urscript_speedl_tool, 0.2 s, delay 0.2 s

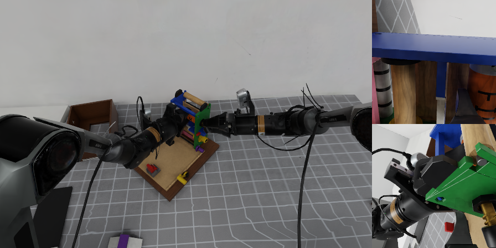R 54 463 397, -95 23 19, 28 90 34, 41. L -15 465 444, 65 19 74, 12 -98 14, 28. Camera 597, -2 75 66, 100 3 0

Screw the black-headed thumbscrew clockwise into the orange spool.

speedl(in_tool([0.000, 0.003, -0.078, -0.10, 0.01, -0.12]), a=5) # right
rq_move(148) # right
speedl(in_tool([0.000, 0.000, 0.000, 0.00, 0.00, 0.00]), a=5) # left
rq_move(255) # left
